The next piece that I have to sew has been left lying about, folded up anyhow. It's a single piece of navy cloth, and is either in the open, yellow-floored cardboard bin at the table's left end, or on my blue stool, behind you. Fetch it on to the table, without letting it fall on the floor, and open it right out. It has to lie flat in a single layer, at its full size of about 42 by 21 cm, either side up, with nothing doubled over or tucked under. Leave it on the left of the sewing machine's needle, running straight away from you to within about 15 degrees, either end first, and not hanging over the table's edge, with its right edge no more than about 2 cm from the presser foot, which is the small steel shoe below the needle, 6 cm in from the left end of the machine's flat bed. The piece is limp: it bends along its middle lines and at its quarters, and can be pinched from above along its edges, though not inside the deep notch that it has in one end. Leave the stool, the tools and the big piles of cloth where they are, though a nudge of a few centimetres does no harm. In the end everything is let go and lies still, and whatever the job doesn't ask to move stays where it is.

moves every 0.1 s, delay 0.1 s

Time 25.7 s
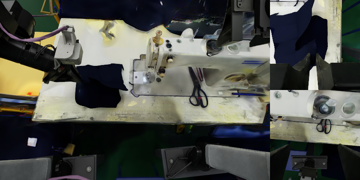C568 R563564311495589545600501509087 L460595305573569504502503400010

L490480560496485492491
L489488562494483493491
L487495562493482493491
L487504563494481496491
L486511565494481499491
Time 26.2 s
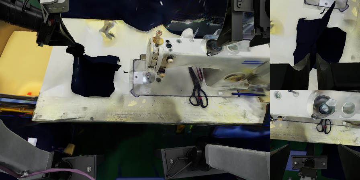C568 R563564311495589545600501509087 L455587330575564519520507402010

L487521562493480501491
L487530561492479503491
L489541554492481506491
L491547550492483509491
L498554545492485511491
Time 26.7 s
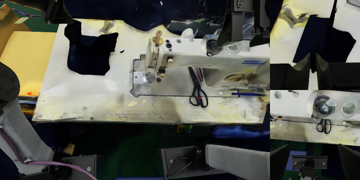C568 R563564311495589545600501509087 L448593358566564539541512410010

L502558545494486513491
L506559537495488513491
L509559531495490513491
L514559523494493513491
L518562519494496513491
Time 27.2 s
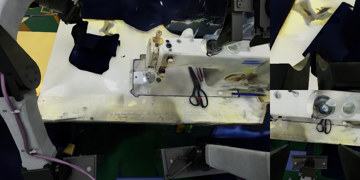C568 R563564311495589545600501509087 L450611376550572548550521416010

L522559517495498513491
L525554515496498513491
L527545513497500511491
L528538511498502509491
L530532509499503508491
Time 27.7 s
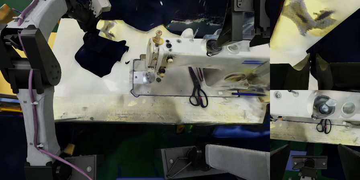C568 R563564311495589545600501509087 L459626382543578545545525414010

L531530508500504507491
L533529506500505507491
L533530505499505507491
L522528502498503506491
L512526498497501505491
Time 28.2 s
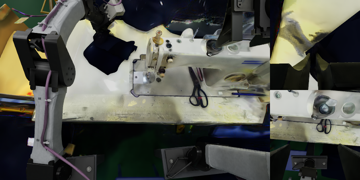C568 R563564311495589545600501509087 L471630386541579546537531413010

L504524496496500504491
L502523496496499503491
L502523497496499503491
L502524496496499503491
L503522497496500503491
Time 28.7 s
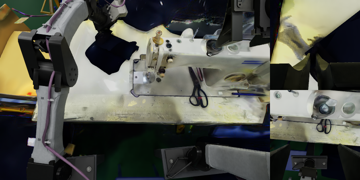C568 R563564310495589545600501509087 L472631386540580545537531412010

L503518496497500502491
L502513497
L502511496
L502511496
L502510496
